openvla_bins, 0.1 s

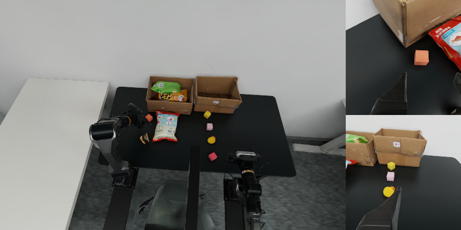R 350 179 948, 7 -63 78, 100 3 -6, 100. L -206 22 1144, 36 -8 93, 78 58 -26, 77. Camera 1110, 2 -50 -86

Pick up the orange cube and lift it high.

128 128 128 128 128 128 255 130 128 133 125 129 129 196
